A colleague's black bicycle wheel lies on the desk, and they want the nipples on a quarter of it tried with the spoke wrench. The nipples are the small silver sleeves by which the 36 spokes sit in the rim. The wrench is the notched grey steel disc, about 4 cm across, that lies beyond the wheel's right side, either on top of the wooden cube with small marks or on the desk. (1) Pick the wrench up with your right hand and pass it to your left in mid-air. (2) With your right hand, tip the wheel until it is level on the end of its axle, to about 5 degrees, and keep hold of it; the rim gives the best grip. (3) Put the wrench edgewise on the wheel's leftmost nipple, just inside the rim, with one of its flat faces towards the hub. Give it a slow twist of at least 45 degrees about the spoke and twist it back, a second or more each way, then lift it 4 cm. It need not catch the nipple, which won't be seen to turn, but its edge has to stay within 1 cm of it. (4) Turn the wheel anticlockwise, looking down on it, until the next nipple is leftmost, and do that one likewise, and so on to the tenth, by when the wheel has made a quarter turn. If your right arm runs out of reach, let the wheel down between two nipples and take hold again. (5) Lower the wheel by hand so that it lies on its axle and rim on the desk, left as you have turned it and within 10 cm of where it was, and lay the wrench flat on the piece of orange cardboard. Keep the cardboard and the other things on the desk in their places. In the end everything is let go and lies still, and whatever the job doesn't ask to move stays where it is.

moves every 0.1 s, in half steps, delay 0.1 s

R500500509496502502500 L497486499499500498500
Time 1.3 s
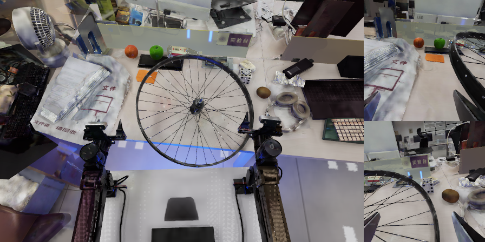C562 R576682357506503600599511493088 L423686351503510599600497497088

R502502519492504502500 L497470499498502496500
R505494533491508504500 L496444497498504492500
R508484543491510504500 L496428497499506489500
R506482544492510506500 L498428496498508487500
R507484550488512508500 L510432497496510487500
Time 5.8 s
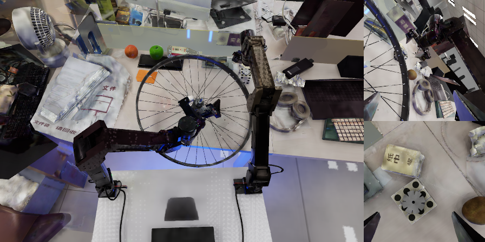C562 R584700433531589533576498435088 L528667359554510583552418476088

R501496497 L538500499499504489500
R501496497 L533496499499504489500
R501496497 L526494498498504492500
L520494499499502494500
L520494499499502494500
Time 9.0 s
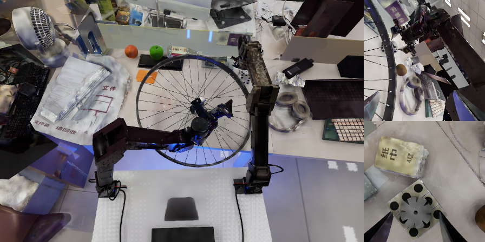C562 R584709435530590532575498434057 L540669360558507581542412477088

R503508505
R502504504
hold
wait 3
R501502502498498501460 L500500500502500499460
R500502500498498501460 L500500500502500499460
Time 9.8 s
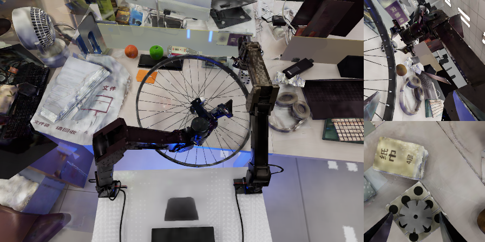C562 R584710436530590532575499434050 L540669360558507581542412477081

R498504496498498501460 L500502500501500502460
R498502496498500501464 L500506500499500503477
R498502496498500501464 L500506500499500503489
R498502496497500499464
R498502496
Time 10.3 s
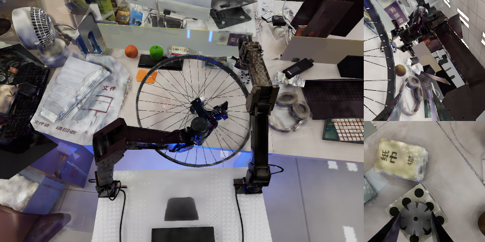C562 R584710436530590533575499434037 L540669360558506581542412477032

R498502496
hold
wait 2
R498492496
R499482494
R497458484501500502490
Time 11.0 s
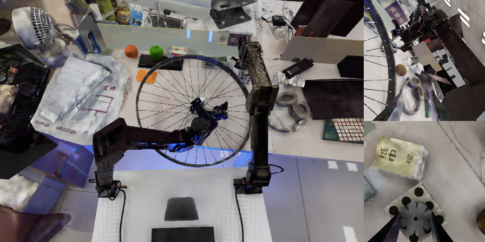C562 R584710435530590531576497435037 L540669360558507581542412477032

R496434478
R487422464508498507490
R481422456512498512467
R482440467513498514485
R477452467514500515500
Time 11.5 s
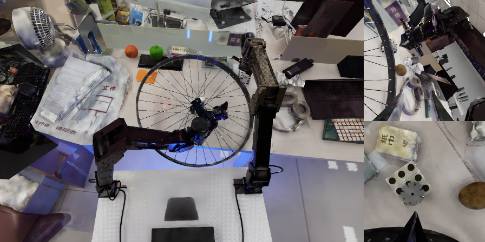C562 R581699425524592530577500436000 L540669360558507581542412477032

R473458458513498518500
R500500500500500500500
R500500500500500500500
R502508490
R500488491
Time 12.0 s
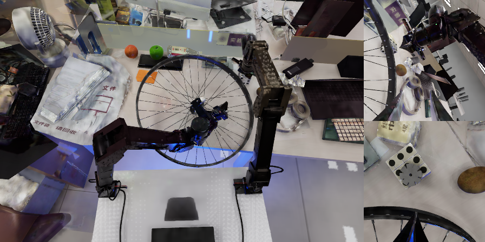C562 R578699418518594528577504436000 L540669360558507581542412477032

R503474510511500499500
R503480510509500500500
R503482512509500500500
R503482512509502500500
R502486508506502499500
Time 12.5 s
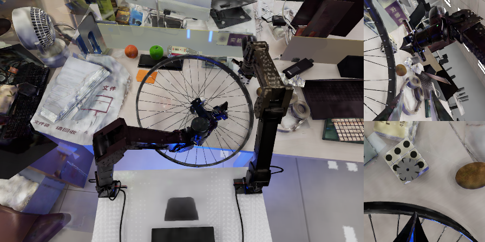C562 R577698418517594529577505437000 L540669360558507581542412477032

R503492505
R502494504
R503496501
hold
hold
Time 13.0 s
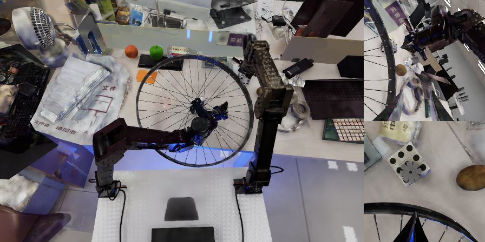C562 R577697418517594530577506437000 L540669360558507581542412477032

hold
hold
R502504508499502498540
R503506516498504496540
R507516532496506491539
R507526541492510488519
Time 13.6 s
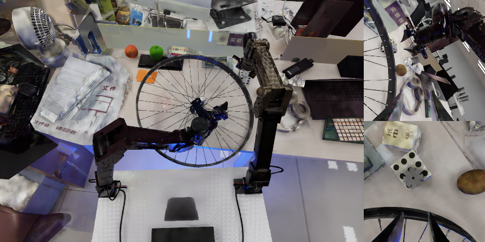C562 R578695421519593532576507435031 L540669360558507581542412477032

R509536538492510488506
R511542528491508491500
R512544516493504495500
R512542507495502498500
R511532504
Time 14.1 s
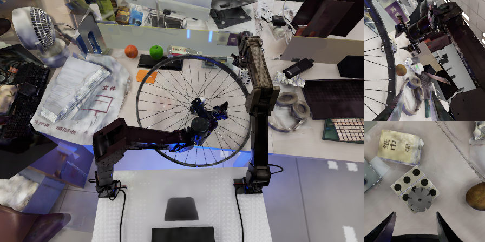C562 R580703430528592527572499431050 L540669360558507581542412477032

R508528507
R505526506
R504524507
R504526505
R504524503
